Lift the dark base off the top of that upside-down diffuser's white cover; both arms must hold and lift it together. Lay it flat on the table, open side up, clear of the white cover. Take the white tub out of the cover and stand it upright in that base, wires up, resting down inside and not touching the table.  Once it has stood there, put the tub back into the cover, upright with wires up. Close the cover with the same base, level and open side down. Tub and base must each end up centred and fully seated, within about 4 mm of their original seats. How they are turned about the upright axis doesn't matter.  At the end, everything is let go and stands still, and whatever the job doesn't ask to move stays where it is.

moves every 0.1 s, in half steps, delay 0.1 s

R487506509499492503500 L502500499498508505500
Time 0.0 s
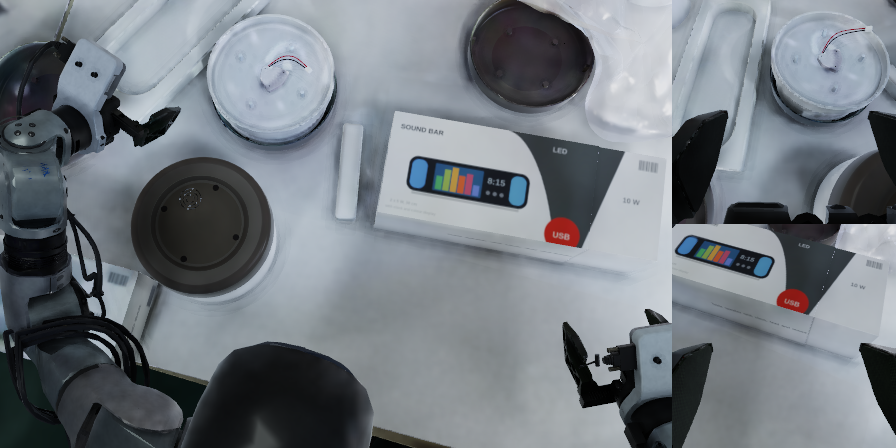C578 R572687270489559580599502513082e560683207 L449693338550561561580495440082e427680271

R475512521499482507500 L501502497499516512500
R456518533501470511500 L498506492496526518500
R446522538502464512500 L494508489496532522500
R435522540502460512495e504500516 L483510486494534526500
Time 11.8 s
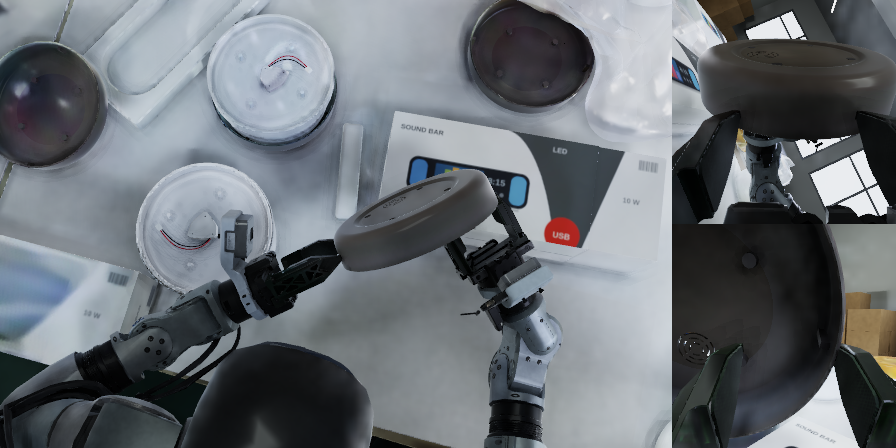C578 R536686303455457578586500551048e546697224 L504687289589474538490409460067e424693247

R507502492504506507500 L536508487476502490500
R500504491495500498500 L531508486477506492500
R497508490488496491500 L532506483476508493500e530524479
R496504493489494488487 L525504484481506494500e528522476
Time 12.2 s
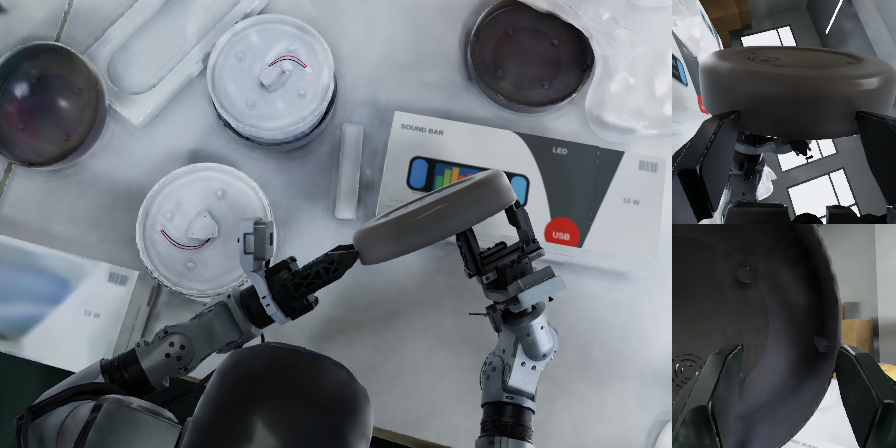C578 R541685303465453581590506543048e544698223 L509687289586472543483405473067e429697246

R492506498495492491487 L516504484493506499500
R488508499496490493478 L510506485499506503500
R488508499499488494484 L510506485499506503500
R485508497500488491490 L510504485499506503500
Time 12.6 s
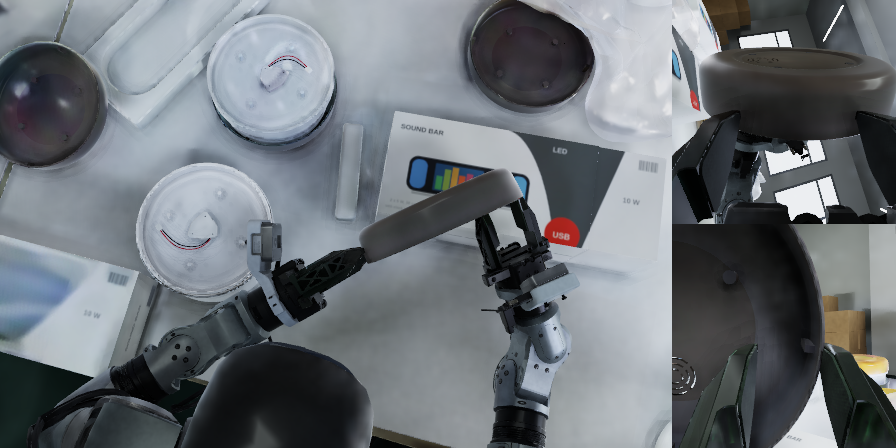C578 R544685304467456583591507540028e547697222 L510687289585472544480405478067e432700243

R484508495500488491485 L510504485499506503500e513508482
R486508496500490491486 L510504485e515510481
R484508495500488491492 L510506485
R480510497498488492494 L510504485502506504500
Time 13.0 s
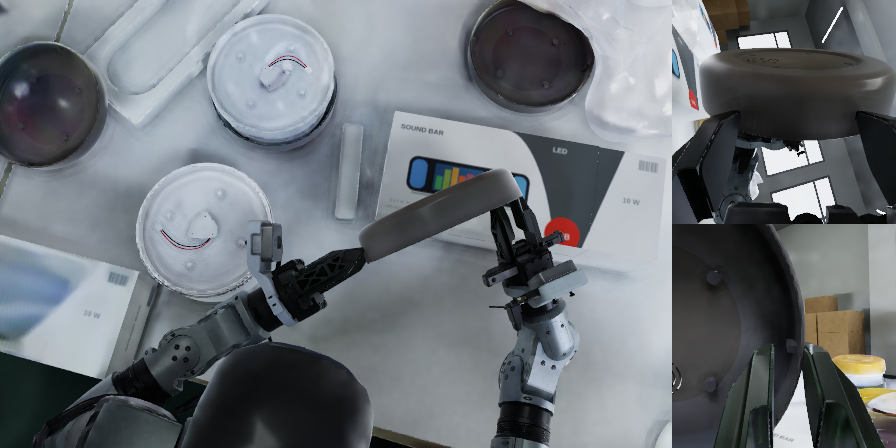C578 R546685304466456583591507541013e547697223 L510687289585472544479405479067e433700242

R484508495499488494495 L512504484
R481506494499488494491 L512504484
R478508494500488491494 L512504484
R478508494500490491495 L512504484
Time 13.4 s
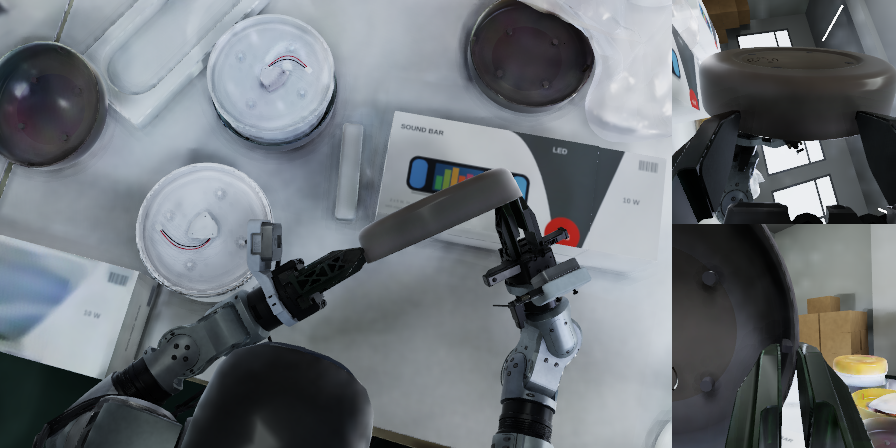C578 R547685305466456583591507542007e547697224 L510687289585472544479405478067e433701241

R478508494500490491495 L510504485
R478508494498490492495 L510504485
R477508495498490492495 L510502485e509506488
R477508495498490492495 L510502485e509506488
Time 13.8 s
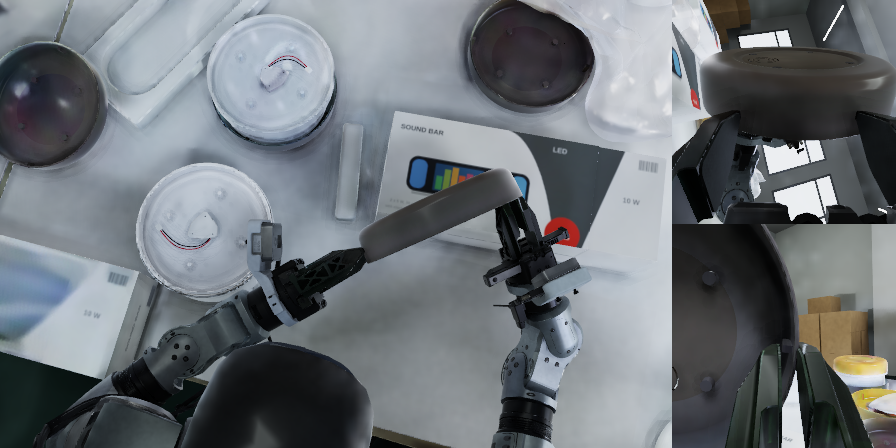C578 R547685305465456583591507542007e547697225 L510687289585472544480404479067e433701241

R478506494498490492495 L510504485
R478506494499490494495 L510502485502504504500
R478506494499492494495 L510502485
R478508494499492494495 L510502485
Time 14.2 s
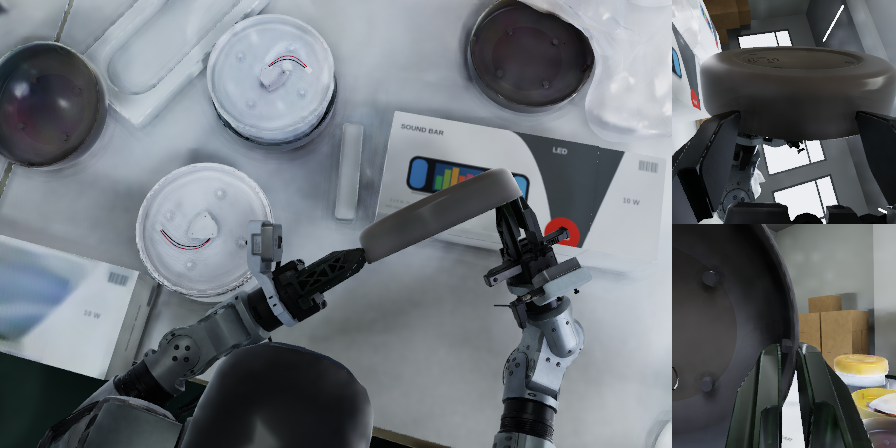C578 R547685305465456583591506542007e548697224 L510687289585472544480404478067e434701240

R478506494499492494495 L509502488
R478506494499492494495 L509502488
R478506494499492494495 L509502488
R477506495499490494495 L509502488499506503500
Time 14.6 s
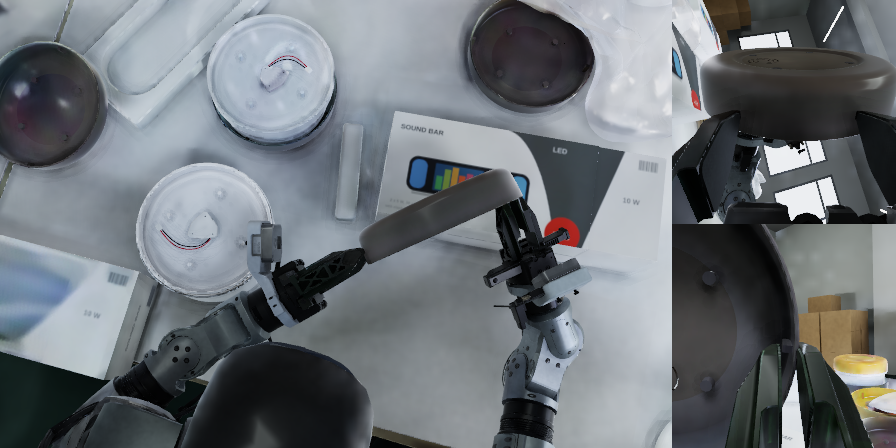C578 R547685304465456583591507542007e548697224 L510687289585472544480404478067e434701240

R478506496499490494495 L509502488
R478506496499490494495 L511502487499506503500
R478506496499490494495 L511502487
R478506496501490493495 L510502485
R477506495501490493495 L511500487
R478506494501492493495 L510500485
R478504494499492494495 L508500486
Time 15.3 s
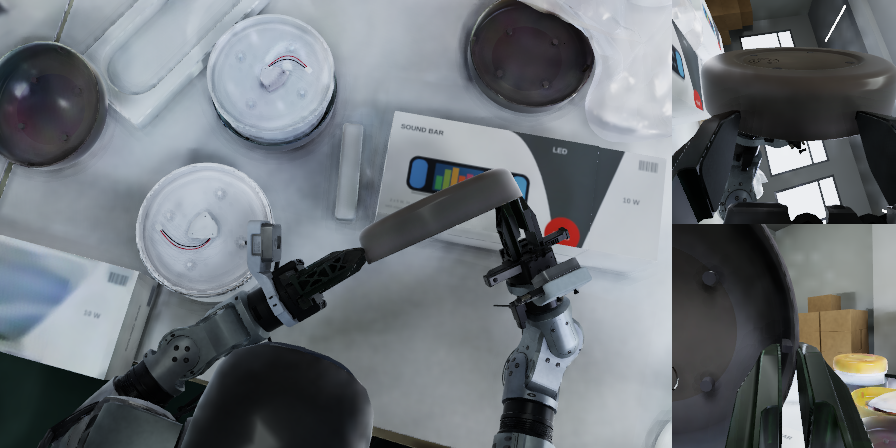C578 R547685305465456583591506542007e548697224 L510688289585473544481404478067e434701240

R477504495499490494495 L508500486
R477506495499490494495 L511500487
R477506495499490494495 L511500487
R477506495499490494495 L511500487
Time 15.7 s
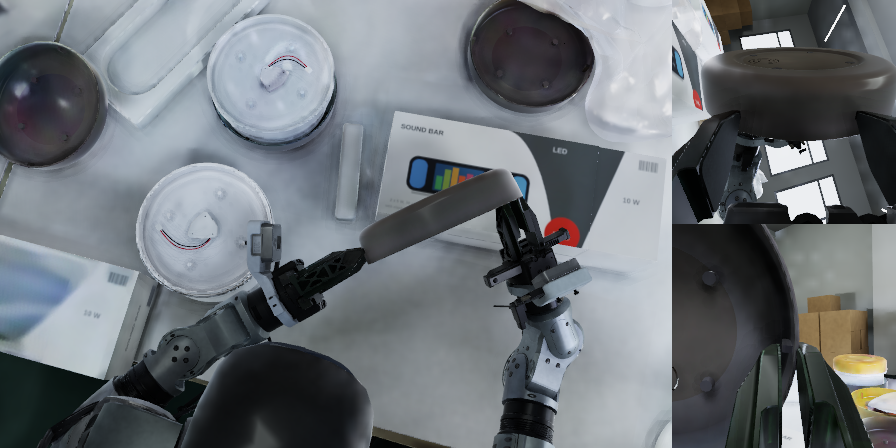C578 R547685304465456583591506542007e548697224 L510687289585473544481404478067e434701240

R494502497500496496495 L507504487
R510500497501502497495 L503506489498504501500
R516498496502506499495 L500508487
R520498498502506499495 L496508488
R516498500500506500495 L484508484e495496473
R514502501497506499495 L474504482e491492466
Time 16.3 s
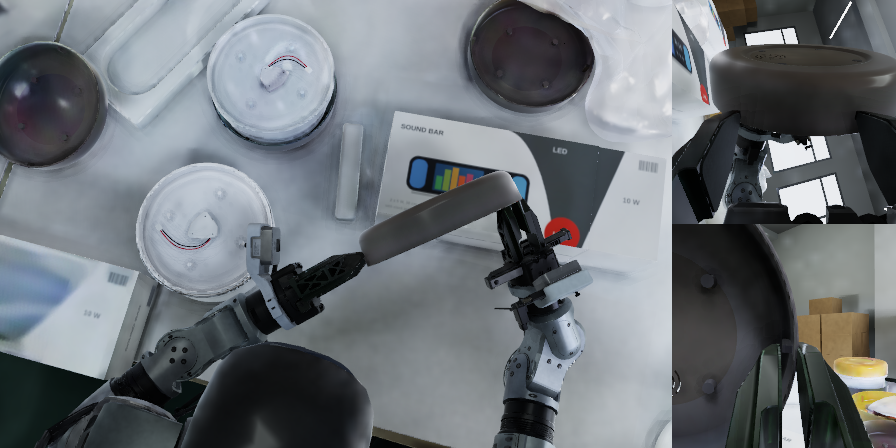C578 R547685304464455582590505542006e548697224 L510689288587475543483404479066e433700239

R515510494487504498495 L462488498509494500500
R517516489478502494495 L459472513519490501500
R512532480470494491495 L449458528528484501504
R505542475466488491495 L440456532530482502500
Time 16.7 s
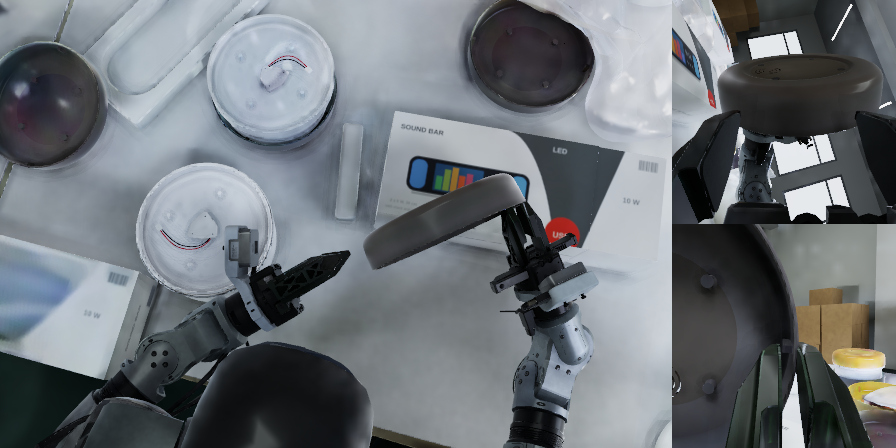C578 R548686303462462584590505543006e550695221 L503689289585475546485404475067e431699236

R504536478473492496495 L454462525525484500500
R506536478474492494495 L451466527524484503500e495494491
R506540478471492493495 L445466532526482502500e497496490
R512536480473494492495 L451474527525486505500
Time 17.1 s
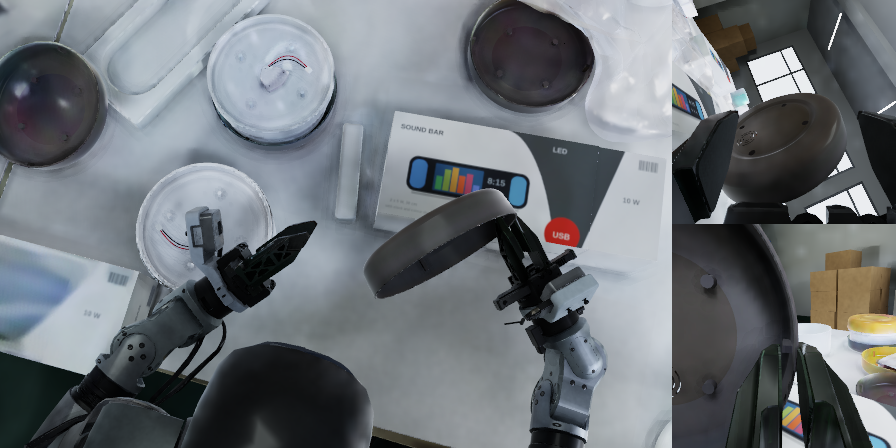C578 R547692299454478586587508549006e554693216 L494683295581469550490409460069e427696236

R514534483473494492495 L447482529522484506500
R518534483472496490495 L440482532522482506500
R523534483474496489495 L440482532521482505500
R523534483474498489495 L436482533522480502500e502500495
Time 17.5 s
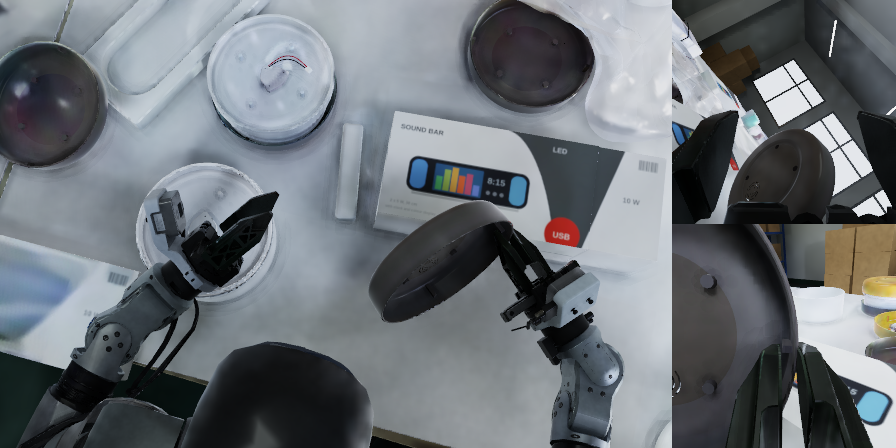C578 R548697296447494585584510553006e558689214 L484680301577465554499415447069e426695236

R526534486472498486495 L430484534521478500500e506504494
R528534485472498486495 L433488532518480504500
R527532483472498486495 L431488528518480504500
R527532483473498483495 L427486528518478504500
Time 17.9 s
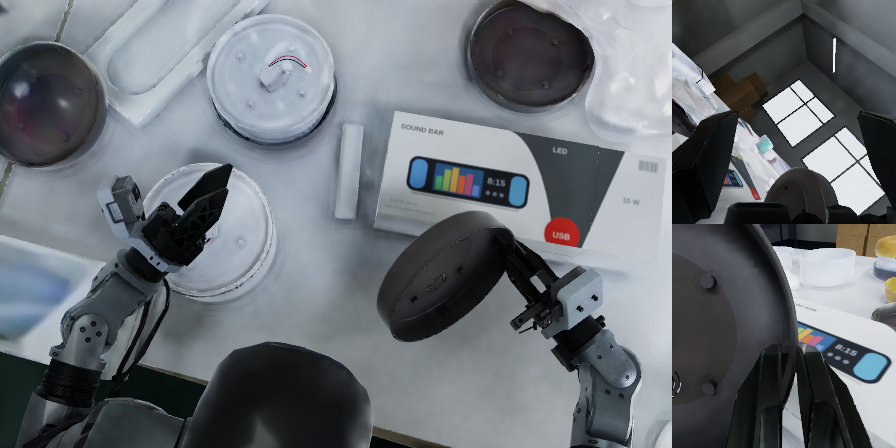C578 R549702293443510581582512556006e561685213 L473677307570460560506421439069e426695236

R528530485474500482495 L430486526518480504500
R527528483474498482495 L427486524516478505500e506506503
R527528483474498482495 L424484523516478505500e509508504
R527526483474500482495 L428484519515478506500
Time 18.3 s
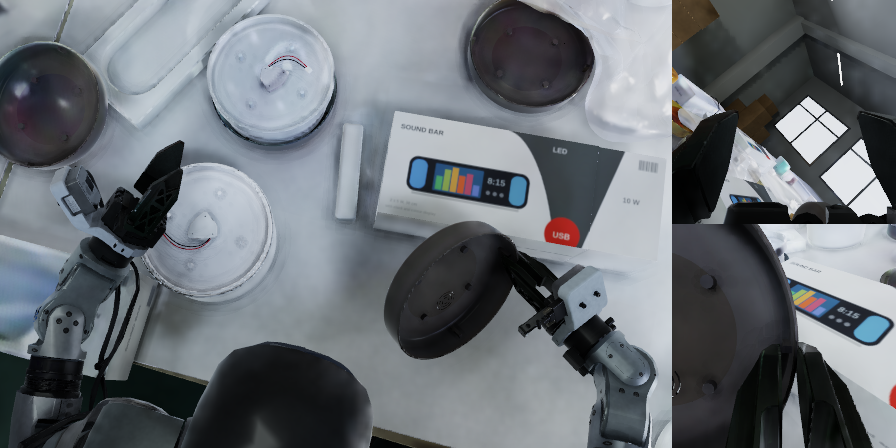C578 R552707290441527576580513558006e564680213 L460675312562455564516427434069e425694237

R529526482475500479495 L427486517514478508500
R531526481474500478495 L423484517515478506500
R532524483475500479495 L424486516514478504500
R532526480475502479495 L424486514512476505500e503504510
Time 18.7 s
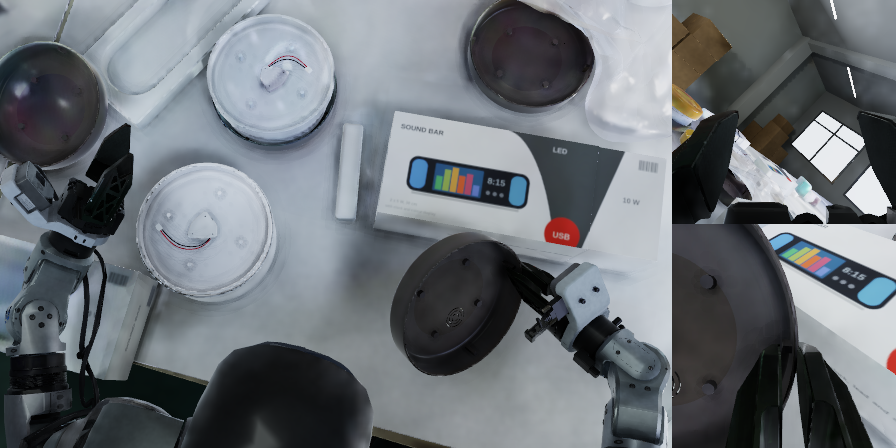C578 R554711287441544568579513559006e566676213 L447673316555452569527432431069e425694238

R534528479474502478495e506486499 L421484513512474505500e506504511
R534526479477502478495e504488500 L426486511510476506500
R537528480475502475495 L429488507507478505500
R544530476472502470495 L429486504509478504500
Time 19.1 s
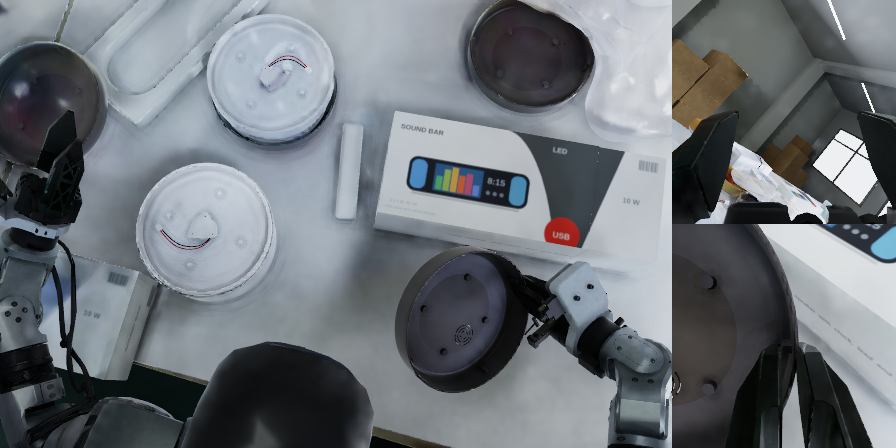C578 R556716283444559559579514560006e567674214 L434670319545449573538437433069e425694240

R547536472468502465495 L453488501506486503500
R548538472467504464495 L477494499504494503500
R553536471468508463495 L496496497e507506505
R557530471470508462495 Le509508504
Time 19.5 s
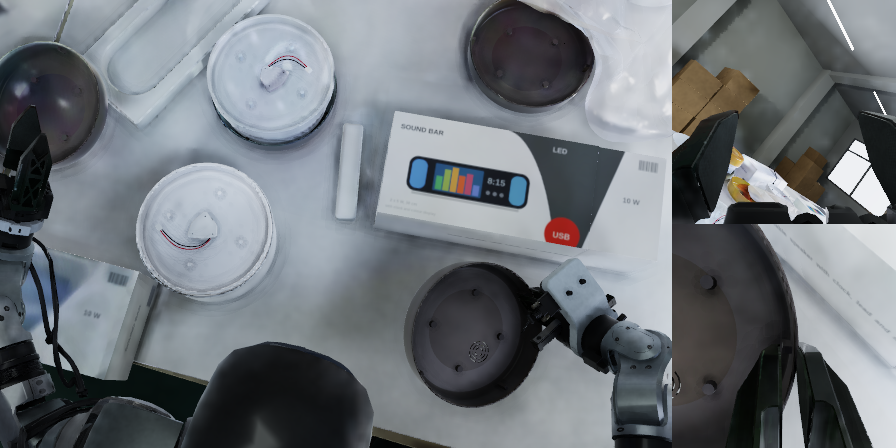C578 R560721279455576546579511560006e569670217 L427669319539447575543439434069e424694241

R562528471469510460495 L503498496
R564524472471510459495 L503502496
R559540475476510463495
R552552479481510469495
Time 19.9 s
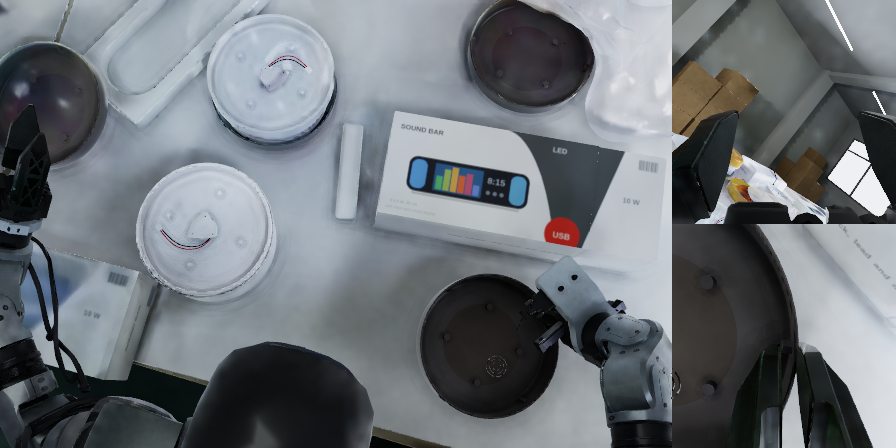C578 R566726276471590532581506558006e569669220 L427669319539447575544439434069e425694242

R542556486490510481495
R537550489495508487495
R532534496499506489495
R530524497500506491495
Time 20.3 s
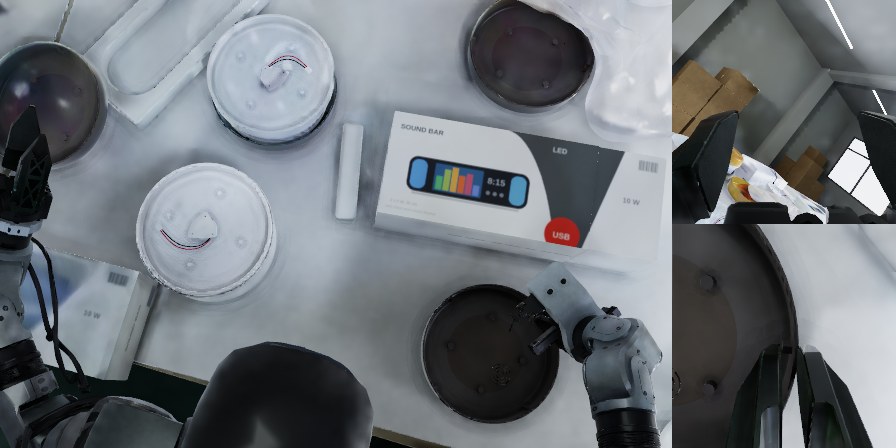C578 R568735274477594526582504557006e568672222 L427669319540447575544439434069e425694242

R528514494500508491495
R527514490498508492495
R526514488498508492514
R526514486498508492507
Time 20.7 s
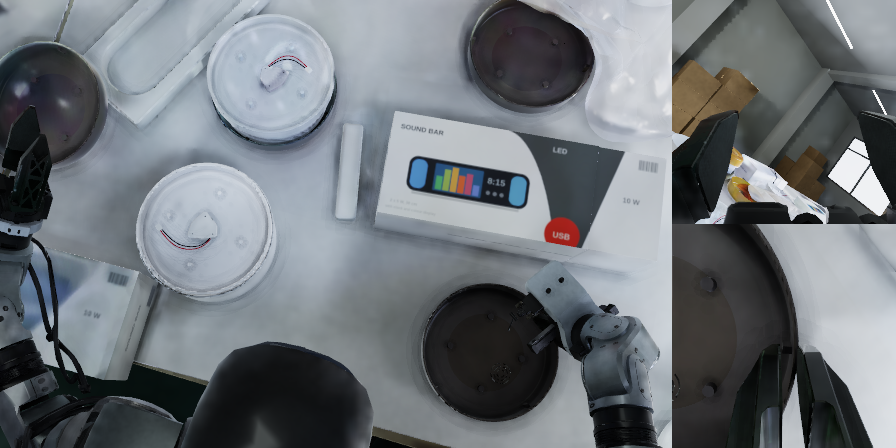C578 R568737275477594527581503558007e568673223 L427669319540447575544439434069e425695242

R525508487496508493500
R525500496500506491500
R525500496500508491500
R525500496501506493500
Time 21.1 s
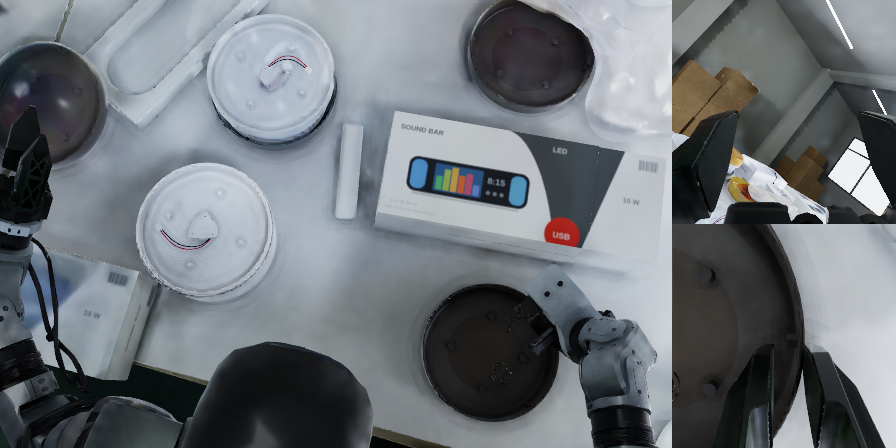C578 R568738273478594525582504557013e568674223 L427669319540447575544439434069e425695242

R519498497500506496500
R515496499500504496513
R510496497501502497513
R506480499501502497512
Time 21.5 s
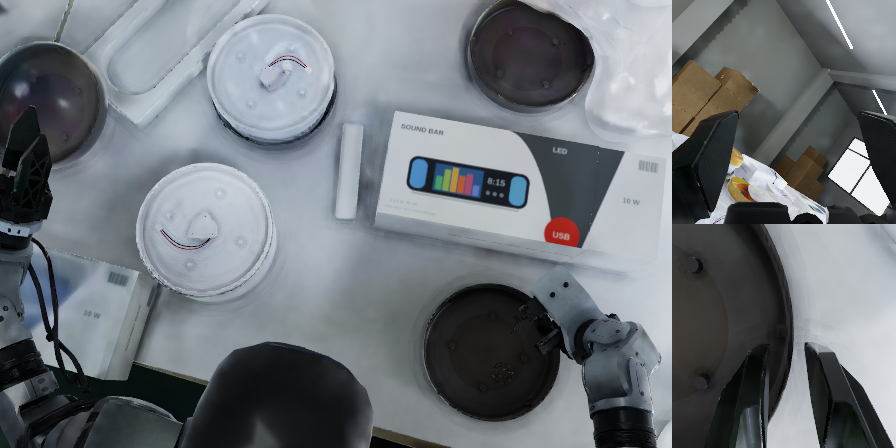C578 R571738273481595526584502555021e568673222 L427669319540447575544439434069e425695242

R501466502500500500505
R496454502501500502516
R494452501500500504514
R493452504502500504508
